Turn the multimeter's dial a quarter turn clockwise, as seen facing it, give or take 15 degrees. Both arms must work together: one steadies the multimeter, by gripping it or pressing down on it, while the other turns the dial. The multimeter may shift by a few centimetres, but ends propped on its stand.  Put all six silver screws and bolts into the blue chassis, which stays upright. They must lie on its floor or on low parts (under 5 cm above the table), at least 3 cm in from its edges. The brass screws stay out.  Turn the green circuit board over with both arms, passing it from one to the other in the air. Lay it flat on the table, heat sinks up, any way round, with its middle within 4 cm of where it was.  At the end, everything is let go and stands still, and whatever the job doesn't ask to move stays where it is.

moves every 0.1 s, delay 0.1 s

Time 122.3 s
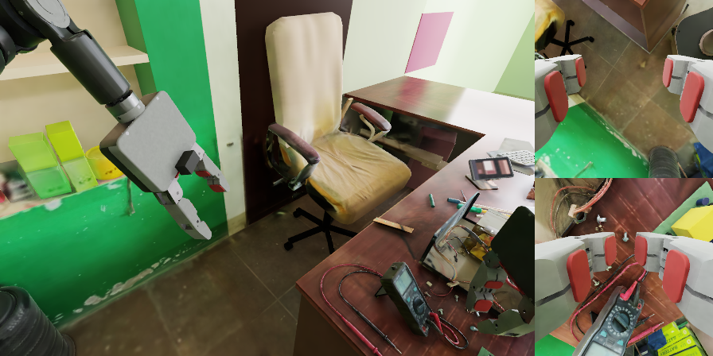C535 R615638317500600500487500401028e646573282 L469597356533593518476527407106e424516280 E500536

R500505500500500500505
R500505500500500500505
R500505500
R500504500
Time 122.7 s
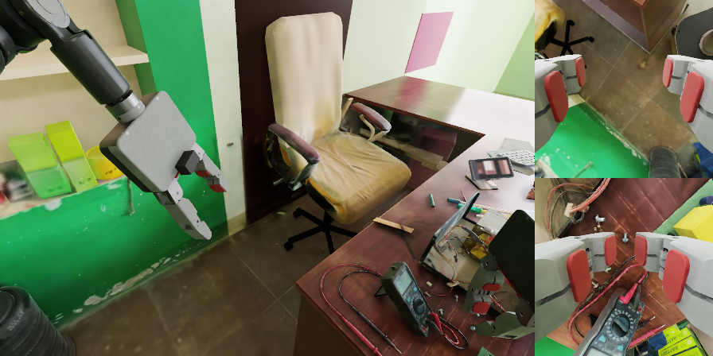C535 R615640317500600501487501401028e646574281 L469597356533593518476527407106e424516280 E500536

R500504500500500500505
R500504500500499500506
R500503499
R500503499
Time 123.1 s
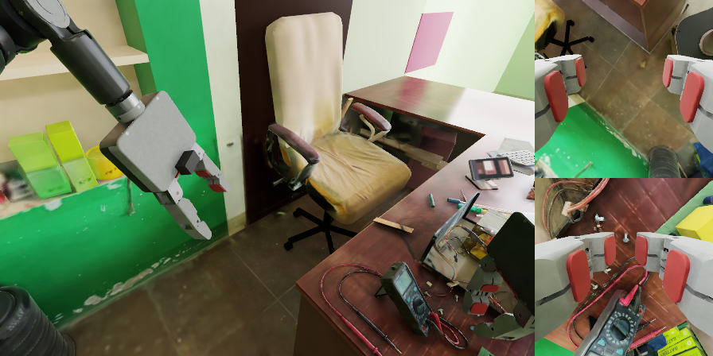C535 R615642317500600501487501401029e646575281 L469597356533593518476527407106e424516280 E500536

R501503500
R501503500500500500505
R500503500
R500503500
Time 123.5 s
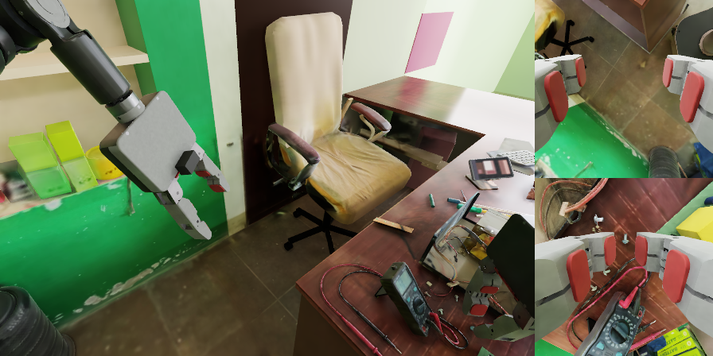C535 R615643317500600501487501401029e647575281 L469597356533593518476527407106e424516280 E500536

R500503500e503497499
R500503500499500500506e503497499
R501503500
R500503500
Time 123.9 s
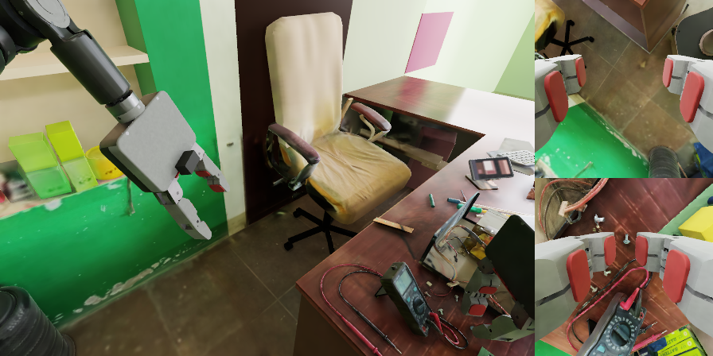C535 R615644317500600501487500401030e647575280 L469597356533593518476527407106e424516280 E500536

hold
R500501499500500500505
hold
hold
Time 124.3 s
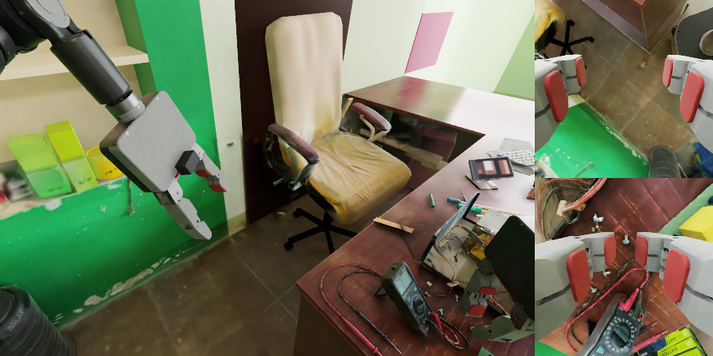C535 R615644317499600500487500401030e647575280 L469597356533593518476527407106e424516280 E500536

hold
R500500500500500500507
hold
hold
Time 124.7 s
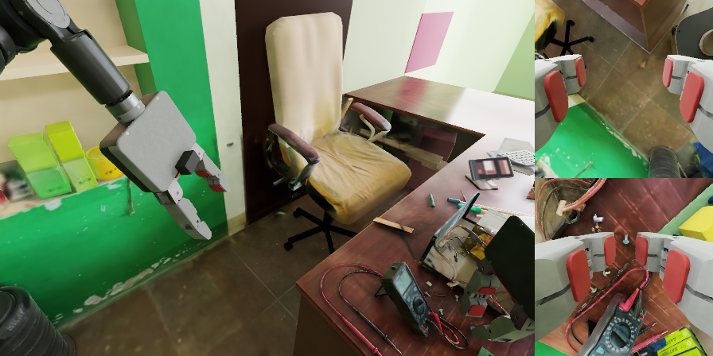C535 R615644317500600500487500401031e647575280 L469597356533593518476527407106e424516280 E500536

hold
R500501500500500500506
hold
hold
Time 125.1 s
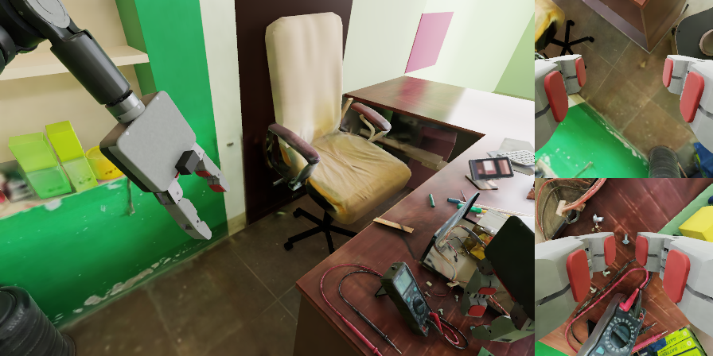C535 R615644317499600500487500401032e647575280 L469597356533593518476527407106e424516280 E500536

hold
R500500500501500500505
R500500500500500500505
hold
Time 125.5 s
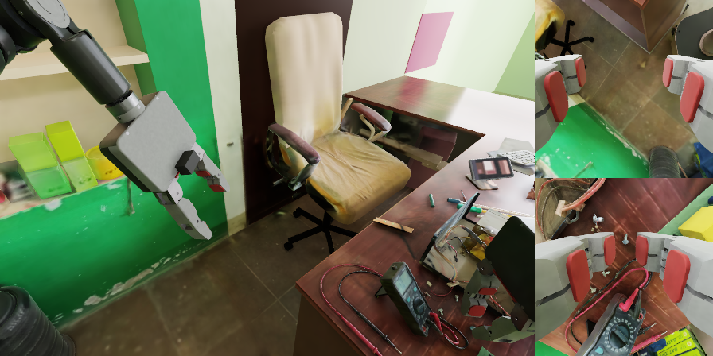C535 R615644317500600501487500401032e648575280 L469597356533593518476527407106e424516280 E500536

hold
R500501500501500500505
R500501500500500500506
R500501500500501500491
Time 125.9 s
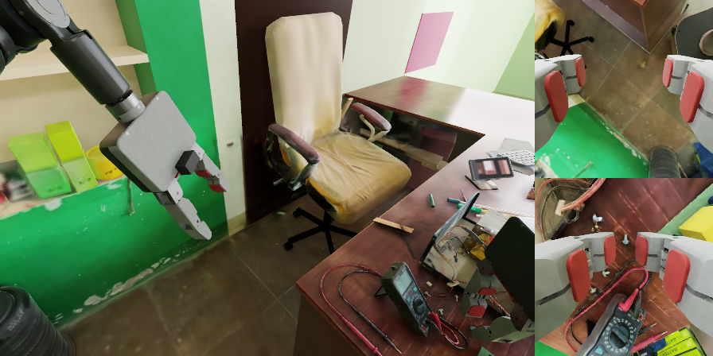C535 R615644317500600501487500401032e648575280 L469597356533593518476527407106e424516280 E500536

R501502500500501500493
R502503500500501500500
R501503500
R501503500500502500500
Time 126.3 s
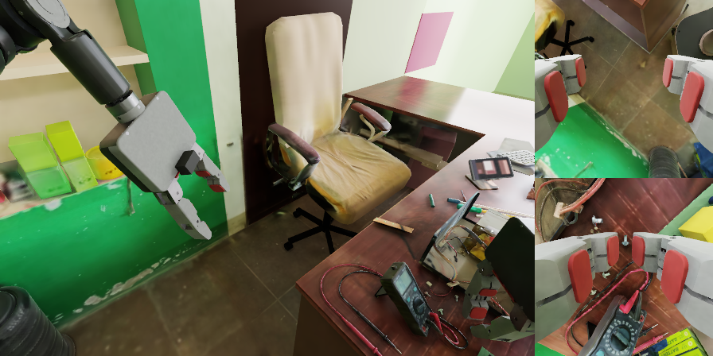C535 R615645317500600500486500401023e648576280 L469597356533593518476527407106e424516280 E500536

R501502500
R501502500
R500503500
R500503499
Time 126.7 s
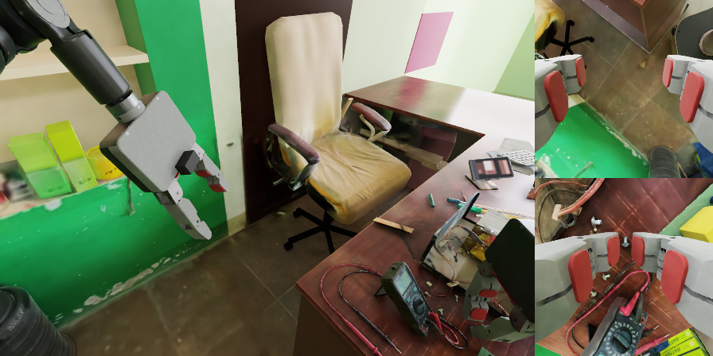C535 R616646317500600500485500401024e648576279 L469597356533593518476527407106e424516280 E500536

R500503500
R500503500
R500503500
R500503500
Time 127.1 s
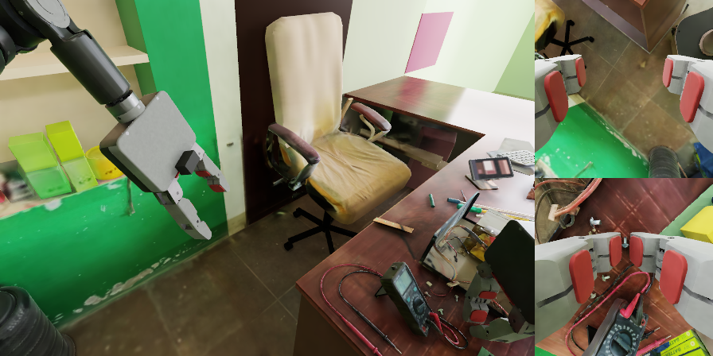C535 R616647317500600500485500401021e648577279 L469597356533593518476527407106e424516280 E500536

R501503500
R501502500
R500502500
hold
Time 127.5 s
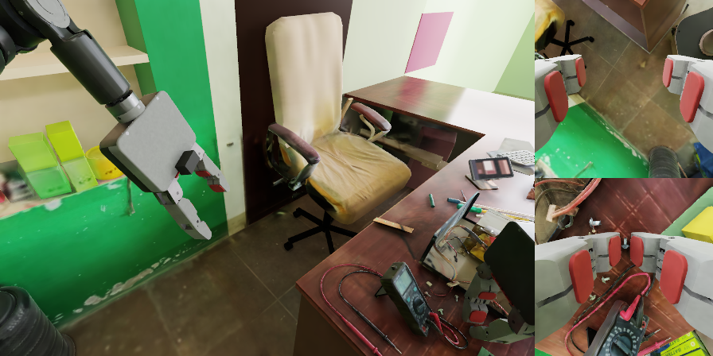C535 R616648317500600500485500401020e648577279 L469597356533593518476527407106e424516280 E500536

hold
R500502500
R500502500
R500502500e503496498
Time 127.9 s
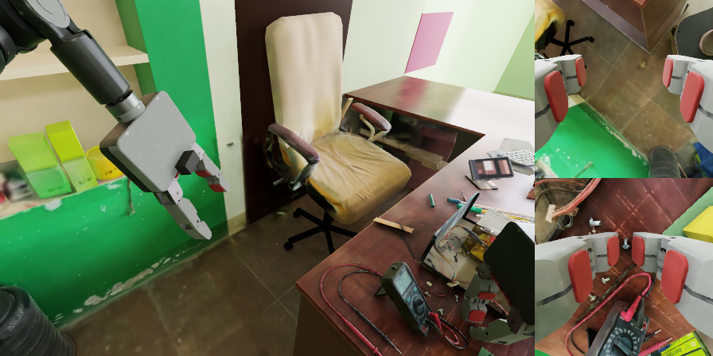C535 R616648317500600500485500401022e648577279 L469597356533593518476527407106e424516280 E500536

Re503496498
R501501499
R500502500
R500502500
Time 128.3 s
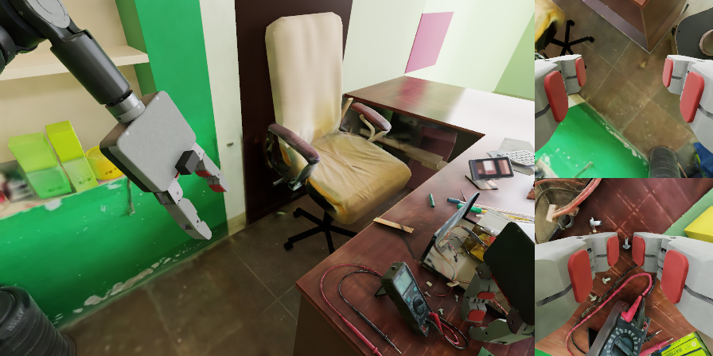C535 R616648317500600501484501401024e649576278 L469597356533593518476527407106e424516280 E500536

hold
R500502500
R500502500
R500502500
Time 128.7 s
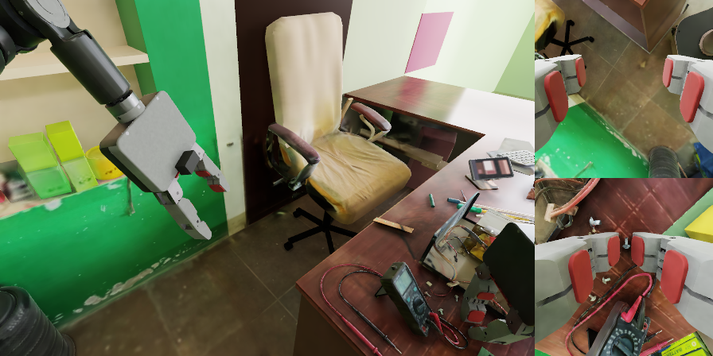C535 R616649317499600501484501401023e649577278 L469597356533593518476527407106e424516280 E500536

hold
hold
R500502500
R500502500
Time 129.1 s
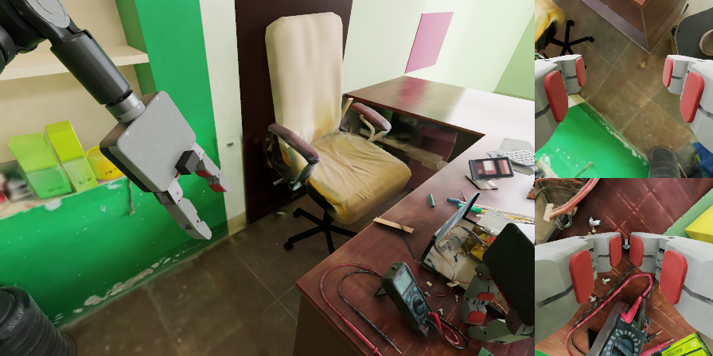C535 R616649317499600501484501401021e649577278 L469597356533593518476527407106e424516280 E500536

R500502500
hold
R500502500
hold
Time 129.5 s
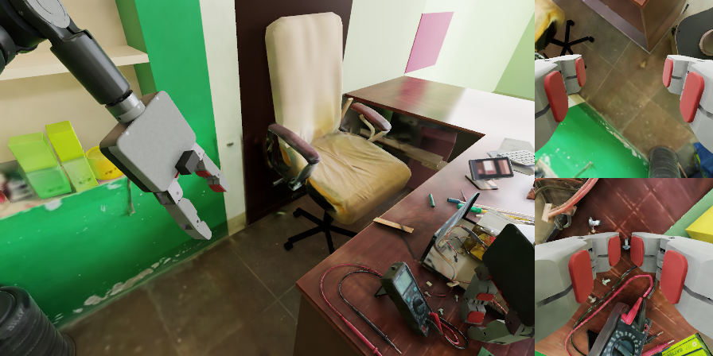C535 R616649317499600501484501401021e649577278 L469597356533593518476527407106e424516280 E500536

R500502499e503496499
R500502500e503496499
hold
R500500500
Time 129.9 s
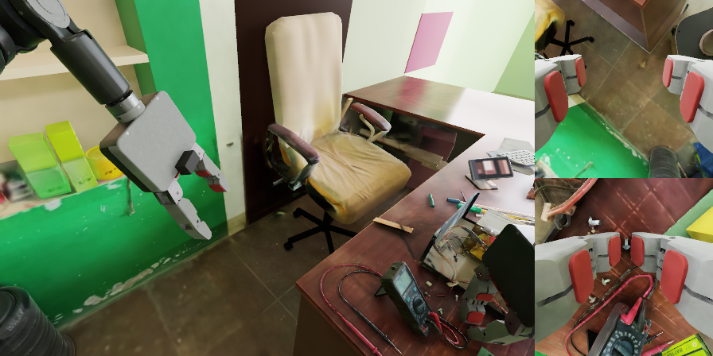C535 R616649317499600501484501401022e650576277 L469597356533593518476527407106e424516280 E500536

R500500500
hold
hold
hold
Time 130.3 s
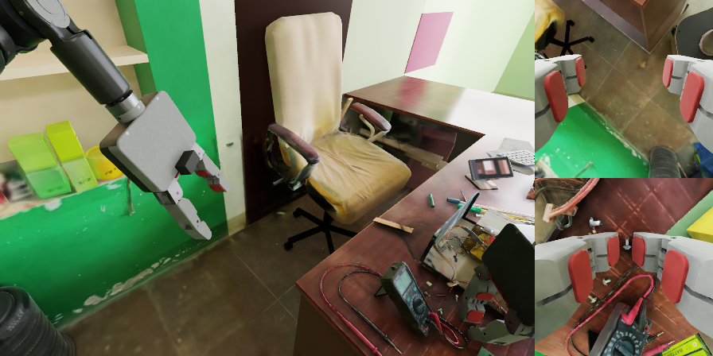C535 R616649318500600501484501401024e650576277 L469597356533593518476527407106e424516280 E500536

R500502500
R500503500500500500488
R500503500500500500488
R500505499500500500505
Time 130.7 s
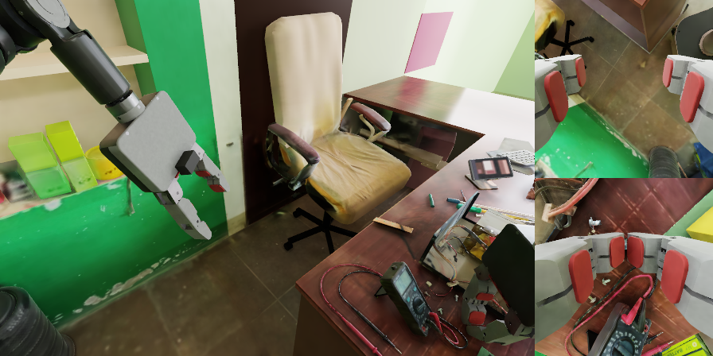C535 R616650317499600501484501401008e650576277 L469597356533593518476527407106e424516280 E500536

R500504499500500500505
R500502500500500500505
hold
R500497500
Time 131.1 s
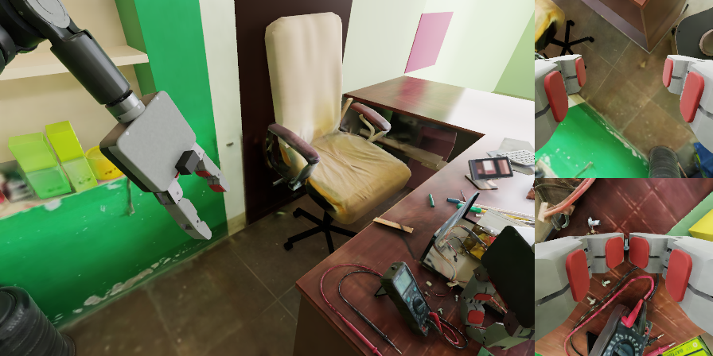C535 R615650317499600501484501401008e650577277 L469597356533593518476527407106e424516280 E500536

R500492500
R501481500
R503471500
R502468502
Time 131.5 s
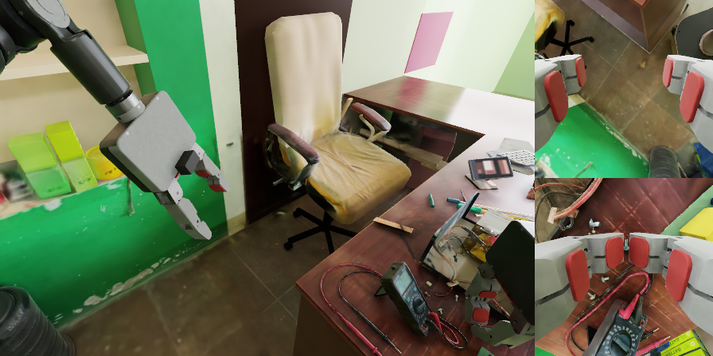C535 R616645316500600500485500401008e650573278 L469597356533593518476527407106e424516280 E500536

R500468502
R499481508503505498500
R498494514505509496500
R498498512504507497500
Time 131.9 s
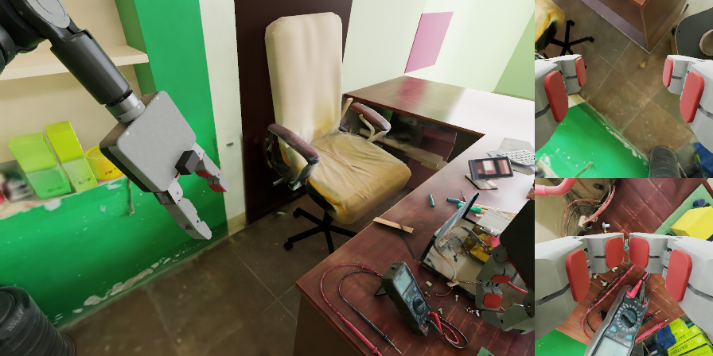C535 R617634319501600503479503402008e648567281 L469597356533593518476527407106e424516280 E500536

R498498510504507497500
R499498510504507496500
R498498510503506497500
R499499508502505498500e497495504
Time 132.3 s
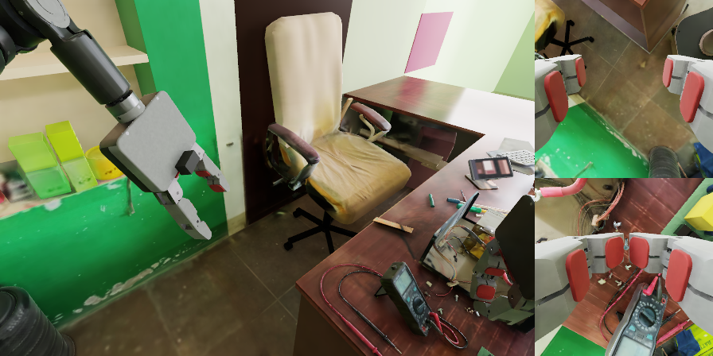C535 R616634323507599508468510406008e645566284 L469597356533593518476527407106e424516280 E500536

R499500507502504498500e498495503
R500500507502504498500
R499500507502503499500
R499500506
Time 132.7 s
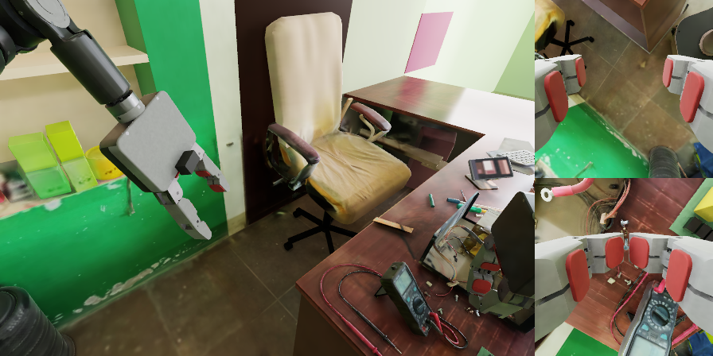C535 R616633326511599511463514408008e644565286 L469597356533593518476527407106e424516280 E500536

R499500505501502499500
R499500505501503499500
R499500505501502499500
R500501504
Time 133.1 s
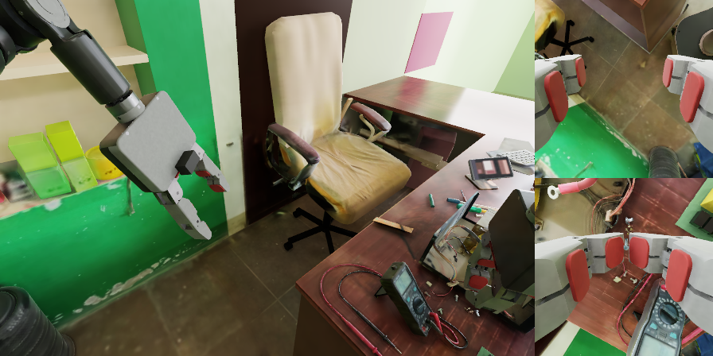C535 R615633329512599512460516410008e642565287 L469597356533593518476527407106e424516280 E500536

R499501503501502499500
R499500503
R499500503
R500500503501501500500
